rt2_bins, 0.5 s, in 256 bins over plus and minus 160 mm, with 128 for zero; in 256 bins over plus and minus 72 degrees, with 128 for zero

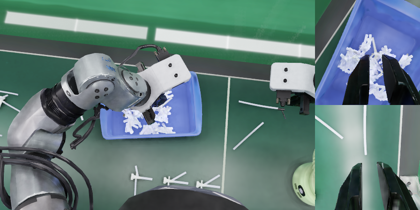R 328 -201 75, -1 19 -98, 100 -3 -1, 16. L 286 60 85, 26 -34 -91, -80 -59 -1, 15. Camera 115 38 686, 24 4 -97, 16 -99 0

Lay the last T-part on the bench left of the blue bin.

0 128 128 128 128 128 128 205 133 118 101 142 139 137 245
